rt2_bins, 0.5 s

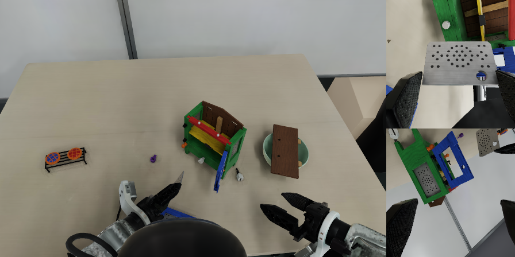R 225 -184 181, 66 65 -38, -48 75 46, 80. L 281 35 102, 73 -63 -27, 3 -37 93, 72. Camera 19 2 671, 63 -3 -78, -2 -100 2

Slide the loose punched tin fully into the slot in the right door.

0 128 128 128 128 128 128 4 115 102 133 94 128 116 160
